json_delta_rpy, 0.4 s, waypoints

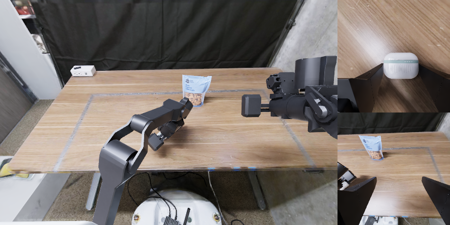R 355 -244 271, 76 1 -65, 1 -100 -1, 85. L 412 87 18, 25 33 -91, 75 -66 -3, 57. Camera -15 51 631, 69 0 -73, -1 -100 -1

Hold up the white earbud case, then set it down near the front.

{"right": {"position": {"x": -1.9, "y": 12.3, "z": -2.2}, "rotation": {"roll": -4.6, "pitch": 1.9, "yaw": 5.4}, "grip": 0.90}, "left": {"position": {"x": -8.9, "y": -2.5, "z": 29.2}, "rotation": {"roll": -2.5, "pitch": -1.6, "yaw": -3.9}, "grip": 0.19}}
